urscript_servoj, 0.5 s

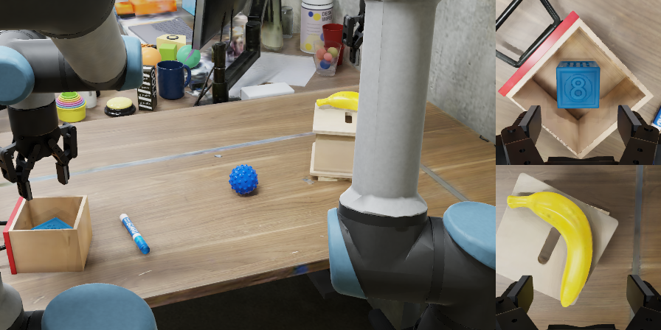R joints -208 -75 88 -103 -90 -27, 585 -410 254, 0 0 -100, -2 -100 0, 75. L joints -193 -87 119 -123 -90 -41, 474 279 147, 0 0 -100, 47 -88 0, 62. Camera -551 289 714, 82 -30 -48, -35 -94 0
servoj([-3.6316, -1.3101, 1.5403, -1.7990, -1.5721, -0.4675]) # right
rq_move(31) # right
servoj([-3.3652, -1.5127, 2.0827, -2.1417, -1.5682, -0.7172]) # left
rq_move(70) # left

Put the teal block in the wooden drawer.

halt
